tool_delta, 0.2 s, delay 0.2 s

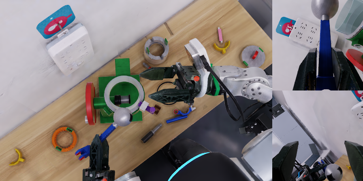R 29 678 156, -96 -26 -11, -26 63 73, 62. L -78 792 55, 4 -9 99, 36 93 7, 17. Camera 1050, 0 98 21, 100 0 0

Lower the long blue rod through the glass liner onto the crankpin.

R500500500500500500499 L528461536528508525486
